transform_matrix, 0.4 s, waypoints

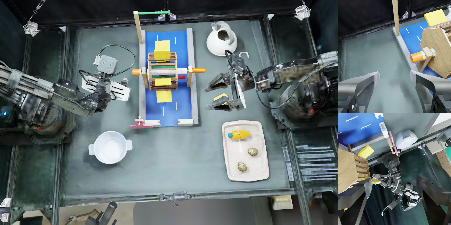R -23 -104 206, -9 91 -41, -92 8 38, 64. L 88 195 162, 74 -19 -65, -32 -94 -10, 55. Camera -316 27 970, 32 -1 -95, -6 -100 -1
right matrix: -0.375 -0.923 -0.089 -0.023 -0.409 0.078 0.909 -0.104 -0.832 0.377 -0.406 0.206; gripper: 0.064
left matrix: 0.589 -0.324 0.740 0.088 -0.281 -0.941 -0.189 0.195 0.757 -0.097 -0.646 0.162; gripper: 0.055

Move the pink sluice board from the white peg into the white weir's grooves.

left matrix: 0.508 -0.091 0.856 -0.045 -0.075 -0.995 -0.061 0.149 0.858 -0.033 -0.513 0.164; gripper: 0.049
